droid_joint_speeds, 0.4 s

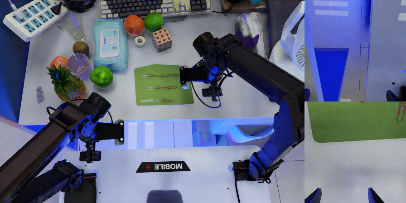R joints 26 101 73 -61 0 -63, 288 -167 63, -1 -1 -100, 100 -3 -1, 53. L joints -36 63 43 -70 -1 56, 125 217 76, 0 1 -100, -100 3 0, 87. Camera -31 36 871, 32 -1 -95, -6 -100 -1

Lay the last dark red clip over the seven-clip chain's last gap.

[-0.09, -0.17, -0.15, -0.03, 0.01, -0.06, 0.11, 0.00, 0.00, 0.00, 0.00, 0.00, 0.00, 0.00]
